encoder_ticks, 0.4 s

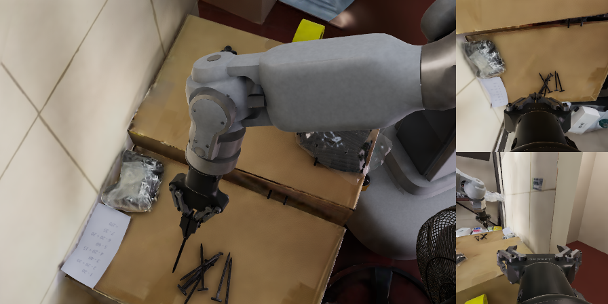R joints -105 57 70 134 42 -32 -22, 422 -329 197, 93 28 -25, 29 -96 1, 102. L joints 139 86 -68 -55 -16 -2 60, 715 136 91, 36 27 -89, -63 77 -2, 4. Camera 744 373 961, -16 -37 -92, -92 40 0
858,2699,2844,3578,2530,1682,1796,102,3635,3022,1274,1422,1862,2022,2731,4

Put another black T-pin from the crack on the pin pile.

858,2699,2844,3578,2530,1682,1796,102,3692,3032,1268,1391,1991,2145,2705,0
